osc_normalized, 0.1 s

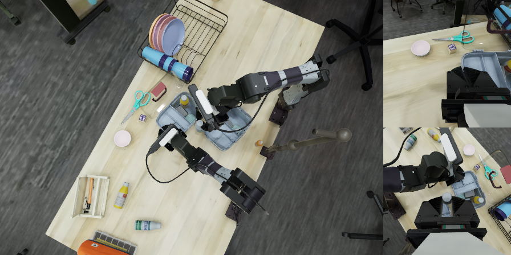R 304 63 268, 37 54 -75, 82 -57 -1, 24. L 458 130 93, 82 -24 -51, -28 -96 0, 4. Camera 239 257 1244, 9 -16 -98, -90 -45 -1

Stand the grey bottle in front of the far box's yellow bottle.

[0.099, -0.068, 0.043, 0.033, -0.045, -0.103, 1.00, 0.000, 0.000, 0.000, 0.000, 0.000, 0.000, 1.00]
